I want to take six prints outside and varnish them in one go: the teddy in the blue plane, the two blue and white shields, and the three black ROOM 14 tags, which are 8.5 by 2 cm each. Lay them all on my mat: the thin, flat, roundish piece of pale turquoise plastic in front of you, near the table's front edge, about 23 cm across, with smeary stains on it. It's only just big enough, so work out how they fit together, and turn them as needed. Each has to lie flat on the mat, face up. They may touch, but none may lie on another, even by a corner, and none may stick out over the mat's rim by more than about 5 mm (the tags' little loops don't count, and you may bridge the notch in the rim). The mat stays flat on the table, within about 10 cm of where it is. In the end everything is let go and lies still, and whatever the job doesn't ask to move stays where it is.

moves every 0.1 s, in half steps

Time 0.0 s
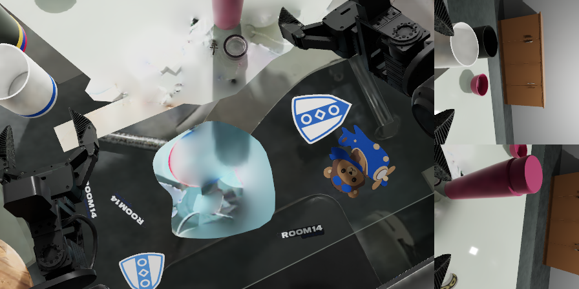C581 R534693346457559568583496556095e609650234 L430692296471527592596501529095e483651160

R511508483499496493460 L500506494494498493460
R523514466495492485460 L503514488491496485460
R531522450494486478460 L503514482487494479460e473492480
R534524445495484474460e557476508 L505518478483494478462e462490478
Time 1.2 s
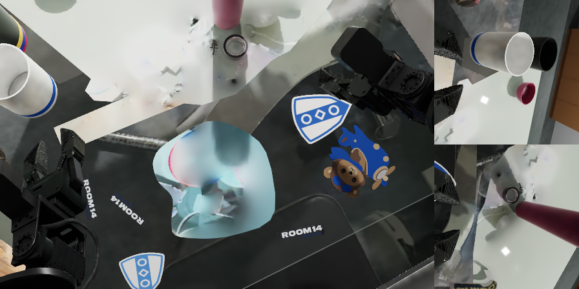C581 R549706317470582548557476578037e628640238 L433705284478565573586478546036e474650160

R516526440492480482500 L501524477479496489500
R514522445494482482500 L501518483480494490500
R511524442492482484500 L500518485480496492500
R505526440492480482500 L501524481478498491500e474504532
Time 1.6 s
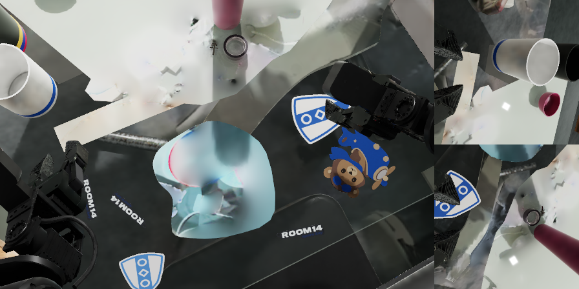C581 R552711304475589539543474586037e631638242 L435711279482578560583480551036e472651166

R504524443492482484500 L499524482480498492500e469502528
R499524444491482485500 L498526480477502497500
R498526441491480485500 L502528479476504496500
R495526438491480485500 L502526484476504495500
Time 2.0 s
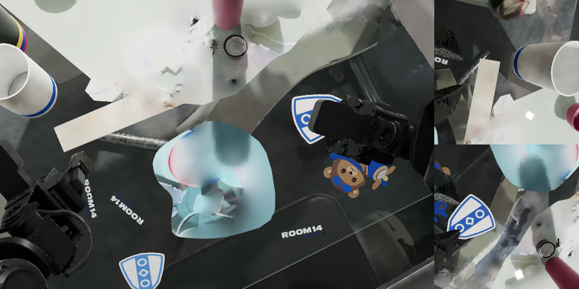C581 R552717291481593530529476593037e631638247 L435717274486588545584486553036e467652173

R495526439491480485500 L502524486478506495500e459494531
R491528438493480486500 L502524486479510498500e449490524
R491528438493480486500 L496530479478510502500
R496518462493488491500e486490561 L504516491487506499500
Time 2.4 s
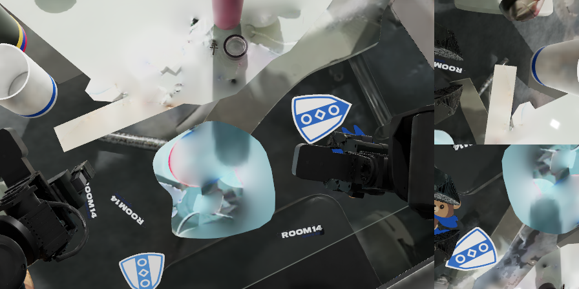C581 R550722276485597520514482597037e627638253 L436723270489594532586493550036e460651179

R497514477496490490500e477492566 L505516493488508497500e467490517
R491520470496486490500 L506524485482512497500e454484522
R486526449492482488500 L499528480478514500500
R488516465494488493500 L500516489487510499500
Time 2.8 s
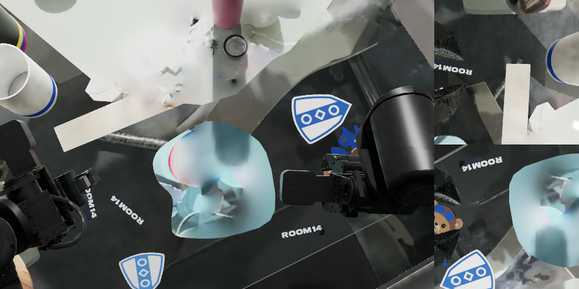C581 R549727267491599514503486599037e621638263 L437727267493597522590496544036e454649184

R484518470496488494500 L501516492487510499500
R483524452492484492500 L502524484482512497500e456478527
R479526440489482491500 L503524486482514497500e450474531
R487516464494488493500 L490516487487510501500
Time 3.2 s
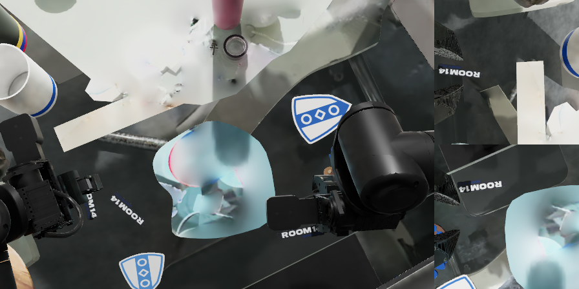C581 R547731258495600507493492599037e614640267 L437732264496599511593499537036e448645189

R487514473495490496500 L503512493490510498500
R489516469495490496500 L503512493490510498500
R489514469495490496500e469500522 L500512494492508499500e467478517
R490510476494492498500e471496527 L500508496494506500500e462476513
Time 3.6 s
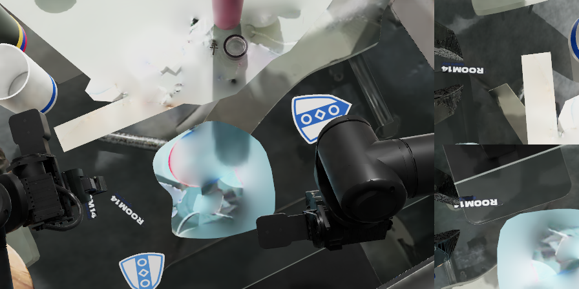C581 R545734251498600503486497599037e608641269 L439734263499600506595499532036e444643193

R490508492499494497500 L491508490493506501500
R493506491499496497500 L498506495494504500500
R493506484496496498500e481494520 L499506497496504500500
R496506483e480490528 L501506498496504498500e476482510
